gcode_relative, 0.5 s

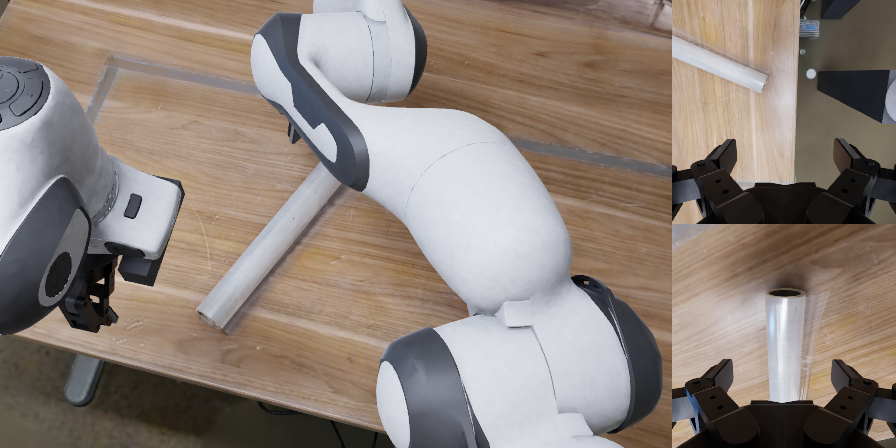R 627 122 97, -24 9 -97, -38 -92 1, 85. L 333 255 294, -1 0 -100, -100 -2 1, 85. Camera 115 -26 1042, 40 10 -91, 24 -97 0

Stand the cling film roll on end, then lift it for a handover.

T1 G91 G1 X-28.3 Y8.2 Z-57.0
